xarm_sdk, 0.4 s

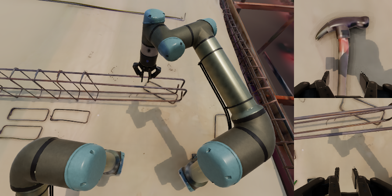R 349 43 433, -12 10 -99, -12 -99 -8, 28. L -454 273 58, 0 0 -100, 53 85 0, 63. Camera -108 21 1030, 50 1 -86, 4 -100 1
right.set_servo_cartesian([348.5, 42.6, 432.8, -175.2, 7.5, -6.4])
right.set_gripper_position(270)
left.set_servo_cartesian([-454.1, 273.0, 57.8, -180.0, -0.2, 148.0])
left.set_gripper_position(610)

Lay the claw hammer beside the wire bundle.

right.set_servo_cartesian([348.5, 42.5, 432.9, -175.2, 7.5, -6.4])
right.set_gripper_position(273)
left.set_servo_cartesian([-464.3, 276.4, 43.3, -180.0, -0.2, 146.8])
left.set_gripper_position(605)
